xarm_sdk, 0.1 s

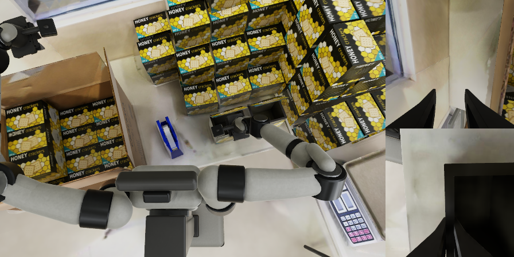R 248 -226 111, -1 23 -97, 96 26 5, 7. L 438 400 493, 42 -3 -90, -88 -24 -41, 31. Camera -63 -99 1176, 30 3 -95, -1 -100 -3
right.set_servo_cartesian([248.4, -225.6, 110.7, 177.2, -12.7, 105.8])
right.set_gripper_position(67)
left.set_servo_cartesian([438.3, 399.5, 492.7, -155.8, -7.3, -77.8])
left.set_gripper_position(294)

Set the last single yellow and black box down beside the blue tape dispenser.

right.set_servo_cartesian([247.3, -224.7, 109.6, 177.3, -12.7, 105.8])
right.set_gripper_position(208)
left.set_servo_cartesian([438.3, 399.4, 492.5, -155.8, -7.3, -77.9])
left.set_gripper_position(306)
